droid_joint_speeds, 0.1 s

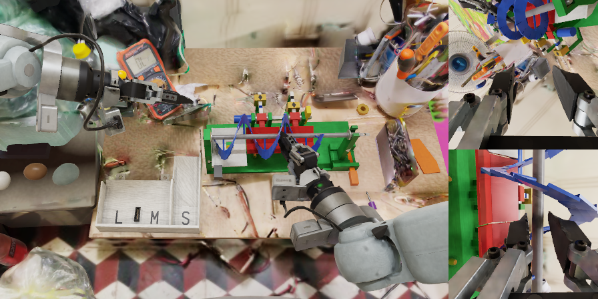R joints -1 54 -99 95 18 -35 57, 482 -64 128, 88 37 -31, 32 2 95, 19. L joints -17 -36 82 -75 79 -26 -45, 504 130 231, 12 -87 -49, 50 48 -72, 35. Camera 103 46 844, 44 1 -90, 1 -100 -1

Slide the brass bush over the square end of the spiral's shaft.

[-0.04, -0.25, -0.11, 0.38, -0.09, -0.15, 0.19, 0.79, 0.00, 0.00, 0.00, 0.00, 0.00, 0.00, 0.00, 0.61]
